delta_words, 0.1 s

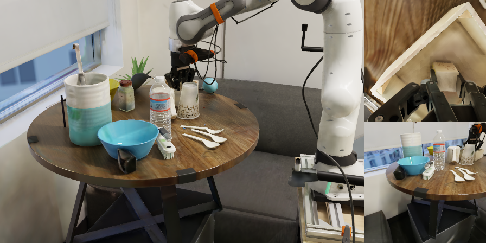R -4 561 1578, 1 100 0, -77 1 -64, 31. Camera 590, 0 39 92, 100 0 0

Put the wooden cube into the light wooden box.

R left 2 up 1 near 5 cw 1 close 31
